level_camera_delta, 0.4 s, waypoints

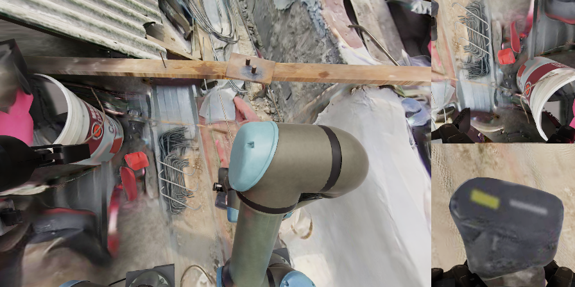R 109 955 142, -6 100 -4, -99 -5 9, 80. L -286 370 131, -8 89 46, -99 -2 -13, 88. Camera 887, 5 92 39, 100 -6 0

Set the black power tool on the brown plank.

R502474498500500500460
